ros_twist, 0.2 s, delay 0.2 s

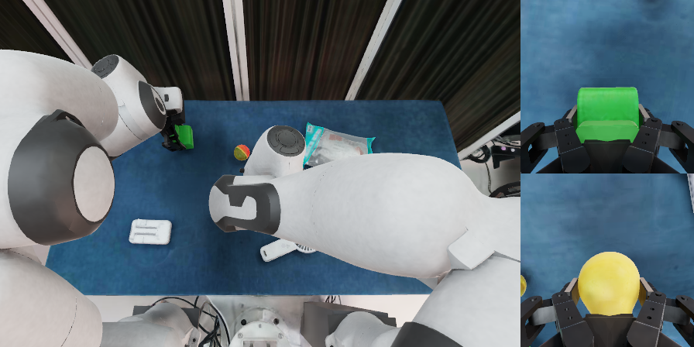R 348 53 72, -2 24 -97, -100 0 2, 63. L 531 268 51, 5 -22 -97, -98 -19 -1, 60. Camera 112 7 857, 36 2 -93, 4 -100 -1

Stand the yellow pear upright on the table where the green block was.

right_twist: {linear: {x: 0.099, y: 0.107, z: 0.009}, angular: {x: 0.00, y: 0.00, z: 0.00}}
right_gripper: {position: 0.023}
left_twist: {linear: {x: -0.140, y: 0.030, z: 0.017}, angular: {x: 0.00, y: -0.01, z: -0.29}}
left_gripper: {position: 0.020}
